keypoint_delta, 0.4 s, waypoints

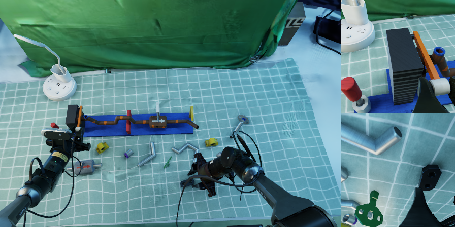R 95 853 150, -44 89 -11, 30 3 -95, 39. L -321 794 312, 11 46 88, 99 0 -13, 27. Camera 902, 1 90 43, 100 -2 0

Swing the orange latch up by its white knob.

R500500500499499505501500496 L501500500480499504520499498
